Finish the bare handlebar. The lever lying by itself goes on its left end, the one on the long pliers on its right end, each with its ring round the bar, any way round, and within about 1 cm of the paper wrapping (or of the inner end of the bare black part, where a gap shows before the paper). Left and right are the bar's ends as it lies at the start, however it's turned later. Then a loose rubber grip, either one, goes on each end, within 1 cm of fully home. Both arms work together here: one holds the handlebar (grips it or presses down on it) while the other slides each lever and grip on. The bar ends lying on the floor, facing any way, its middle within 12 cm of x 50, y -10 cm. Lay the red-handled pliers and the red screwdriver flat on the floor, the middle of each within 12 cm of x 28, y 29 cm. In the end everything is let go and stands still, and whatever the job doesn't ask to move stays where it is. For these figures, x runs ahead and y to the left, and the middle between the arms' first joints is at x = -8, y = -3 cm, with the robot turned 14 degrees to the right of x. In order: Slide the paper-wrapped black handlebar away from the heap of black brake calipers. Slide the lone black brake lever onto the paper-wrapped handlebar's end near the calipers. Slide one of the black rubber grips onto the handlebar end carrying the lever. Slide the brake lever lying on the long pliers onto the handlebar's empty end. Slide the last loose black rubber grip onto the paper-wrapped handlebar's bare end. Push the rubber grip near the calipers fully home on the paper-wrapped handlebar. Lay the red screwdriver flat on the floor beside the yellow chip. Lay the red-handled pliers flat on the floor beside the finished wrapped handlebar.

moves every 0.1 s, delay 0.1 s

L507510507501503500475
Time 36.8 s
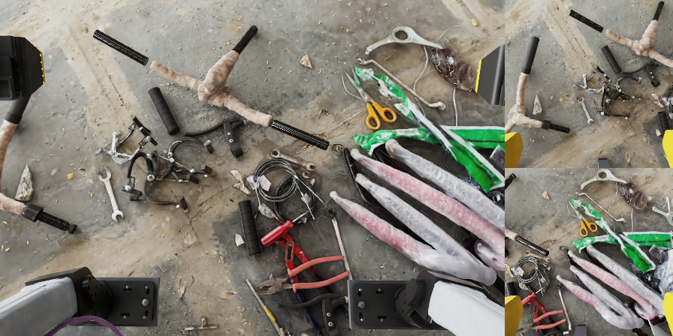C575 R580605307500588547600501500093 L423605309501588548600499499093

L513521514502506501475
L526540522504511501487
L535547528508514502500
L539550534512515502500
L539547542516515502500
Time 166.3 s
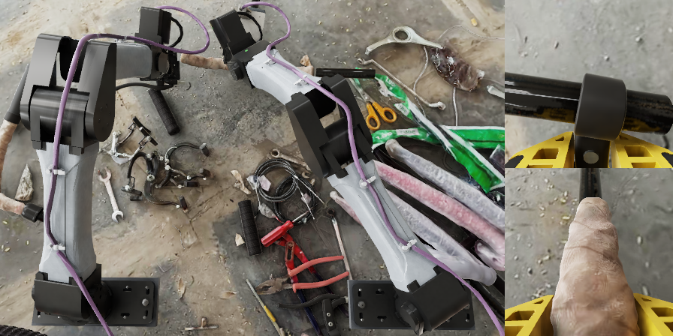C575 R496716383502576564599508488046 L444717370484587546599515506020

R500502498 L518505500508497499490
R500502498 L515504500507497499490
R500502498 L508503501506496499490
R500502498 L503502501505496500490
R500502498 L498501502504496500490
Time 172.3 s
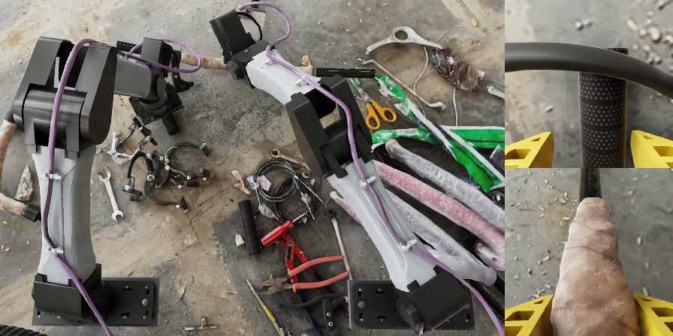C575 R496716383502576565599507488046 L443726345487597521589502546049

R500502498 L499506511505500501500
R500502498 L498504510505500501500
R500502498 L498503511505499501500
R500502498 L498503514505499501500
R500502497 L498504515505499501500
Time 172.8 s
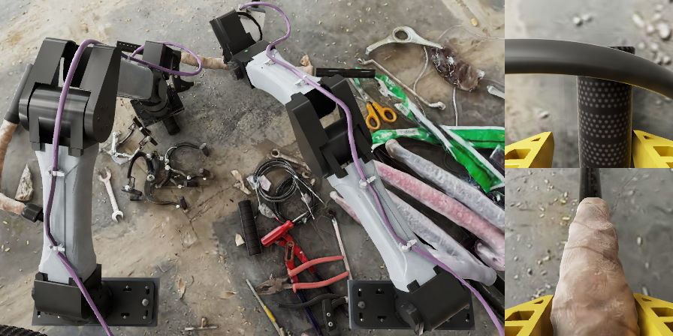C575 R496716383502576565599507488046 L443728346487597521589502546049

R500502498 L498502513504500501500
R501502498 L497500510504500501500
R500502498 L497498508504500501500
R500502498 L497498507504499501500
R500502498 L497498507504499501500
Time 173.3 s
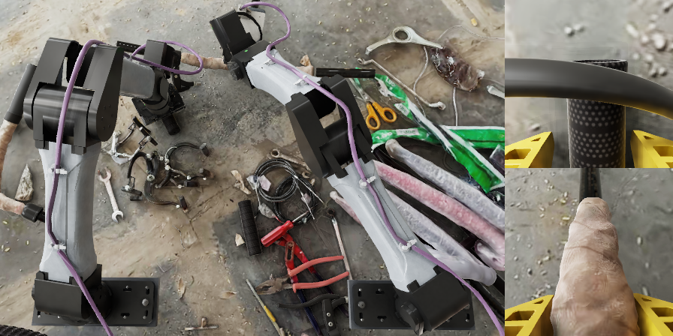C575 R496716383502576565599507488046 L444730348487597522589501546049

R500502498 L497498507504499501500
R500502498 L497498506503500501500
R500502498 L497499504
R500502498 L498500502
R500502498
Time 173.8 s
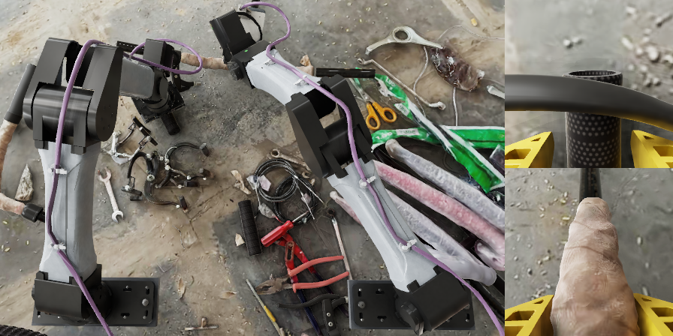C575 R496716383502576565599507488046 L443729349487596524588500547049

R500502498
R500502498
R500502498
R500502498 L500500499500500500460
R500502498 L500500499500500500460
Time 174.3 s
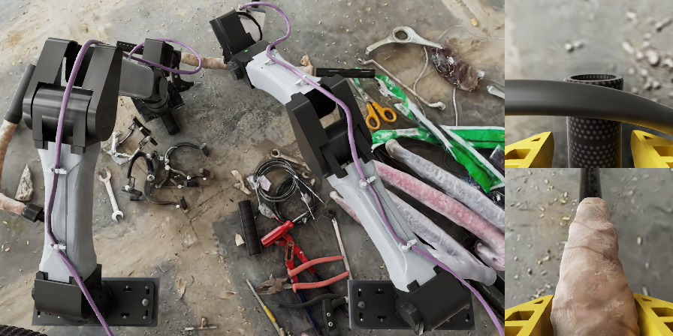C575 R496716383502576565599507488046 L443729350487596525588500547040

R500502498 L500501498499500500470
R500502498 L500501498499500500469
R500502498 L500500498499500500469
R500502497 L500501498
R500502498 L500500498
R501502498 L500500498
R500502498 L500500498
R500502498 L500500498
R500502498 L500500498
R500502498
R501502498
R500502498 L501500497
R500502498 L502500495
R500502497 L504499490
R500502498 L507498486
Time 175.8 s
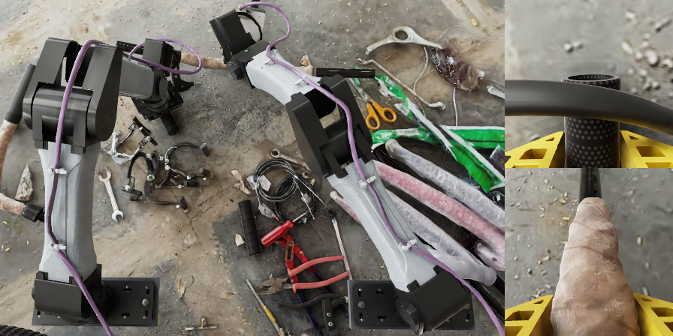C575 R496716383502576565599507488046 L443729350487596525588500547032

R500502498 L507487485
R500502498 L505477485
R500502498 L505462490
R500502498 L505448499
R500502498 L505426507503501499490
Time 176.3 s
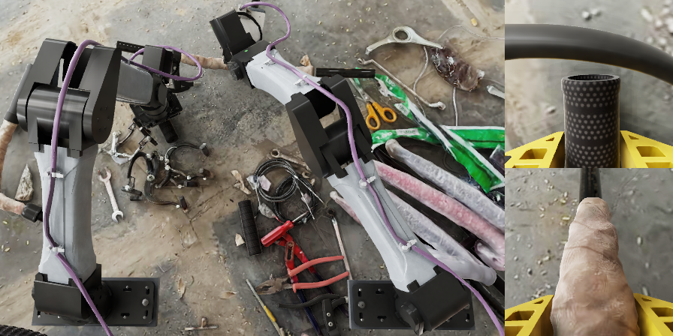C575 R496716383502576565599507488046 L443727344486597522588502547032

R500502498 L504410510504502499490
R500502498 L493416515502516501490
R500502498 L481430519499531503490
R500502498 L471456524497544505490
R500502498 L466473526496552505490
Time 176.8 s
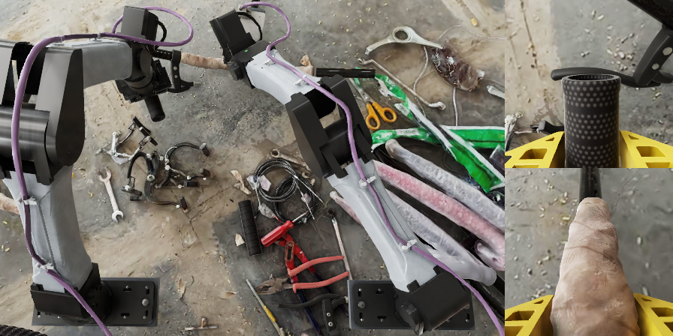C575 R496716383502576565599507488046 L440702350487596526594503533032

R500502498 L469480528498557505490
R500502498 L474487530500561505490
R500502498 L478496528500562506490
R500502498 L479500526501563506490
R500502498 L478499527503562507490
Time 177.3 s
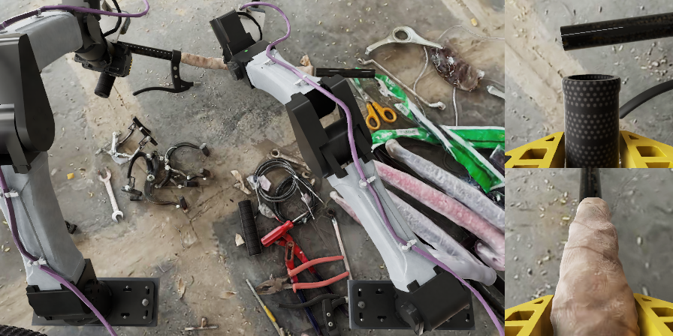C575 R496716383502576565599507488046 L421697362496596529593514465032

R500502497 L478496529505562507490
R500502498 L478494530508562508490
R500502498 L479493530509562508490
R500502498 L480495528510561509490
R500502498 L481496528511560509490
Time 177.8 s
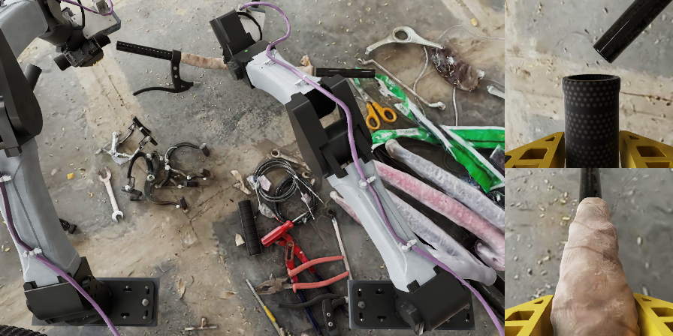C575 R496716383502576565599507488046 L407697373506594534547528416032

R500502497 L485504526511559510490
R500502498 L489511525512558510490
R500502498 L504521515509544506490
R500502498 L518528506505530501490
R500502498 L524523502503518498490
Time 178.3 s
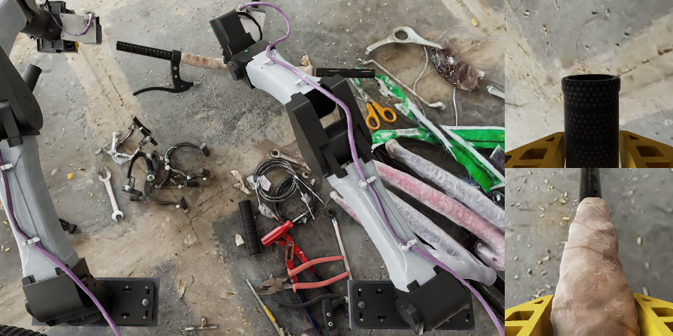C575 R496716383502576565599507488046 L398704380513592537492538408032

R500502498 L522516504504511497490
R500502498 L519507506505508496490
R501502498 L517502508505506496490
R500502498 L514498510505505496490
R500502497 L513498509505504496490
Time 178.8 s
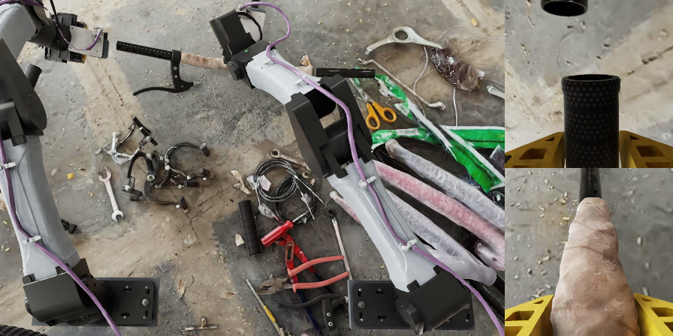C575 R496716383502576565599507488046 L400708379515592535486537408032

R500502498 L513498508504504496490
R500502498 L513498508504504496490
R500502498 L512499507503503496490
R500502498 L509500505503502497490
R500502498 L504500503
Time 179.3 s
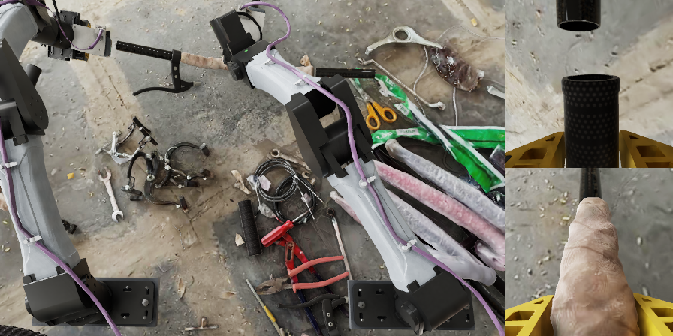C575 R496716383502576565599507488046 L403708381519591537485540410032

R500502498
R500502498
R500502497 L498501498
R500502498 L498501498
R500502498 L499500498
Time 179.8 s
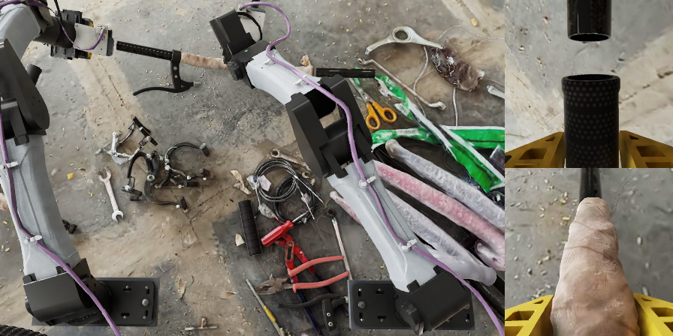C575 R496716383502576565599507488046 L404708382520590539484542411032

R501502498
R501502498
R500502498 L498498501
R500502498 L499498501
R500502498 L499497501
R500502498 L502498501
R500502498 L505498500
R500502498 L506499500
